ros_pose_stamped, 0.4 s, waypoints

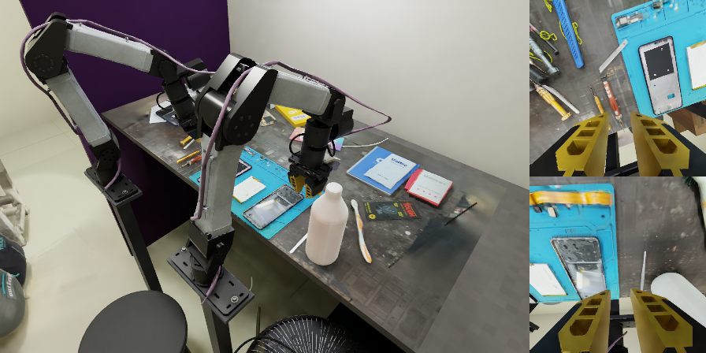R 295 -258 84, -13 0 -99, -1 -100 0, 25. L 255 126 94, 22 -15 -96, -31 -95 8, 27. Camera -199 -588 621, 56 53 -64, 69 -72 1
right_pose: {position: {x: 0.2946, y: -0.2576, z: 0.0845}, orientation: {x: -0.998, y: 0.007, z: 0.065, w: 0.001}}
right_gripper: {position: 0.0248}
left_pose: {position: {x: 0.2550, y: 0.1262, z: 0.0936}, orientation: {x: 0.979, y: -0.152, z: 0.120, w: 0.059}}
left_gripper: {position: 0.0271}

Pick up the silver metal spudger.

right_pose: {position: {x: 0.2865, y: -0.3069, z: 0.0565}, orientation: {x: -0.990, y: -0.035, z: 0.136, w: -0.005}}
right_gripper: {position: 0.0244}
left_pose: {position: {x: 0.2614, y: 0.0907, z: 0.1136}, orientation: {x: 0.922, y: -0.296, z: 0.222, w: 0.115}}
left_gripper: {position: 0.0282}
